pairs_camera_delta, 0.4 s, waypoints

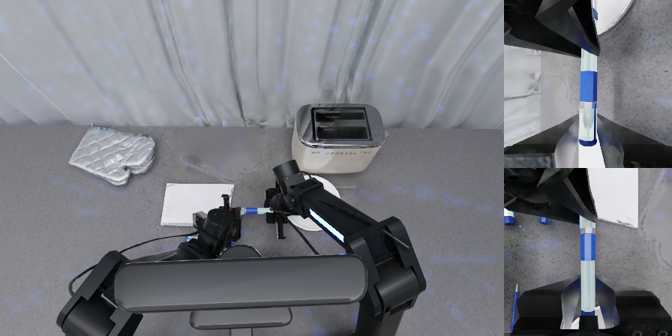R 41 122 876, -38 29 88, -2 -95 30, 17. L -37 126 869, 33 -31 89, 0 94 33, 18. Camera 929, -2 -47 -89

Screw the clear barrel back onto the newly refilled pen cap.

R: position x=+3 y=-2 z=-1 rotation rx=-10.5 ry=+0.4 rz=-0.2 grip=-17 | L: position x=+4 y=+1 z=-1 rotation rx=+10.7 ry=+0.1 rz=+1.6 grip=-18
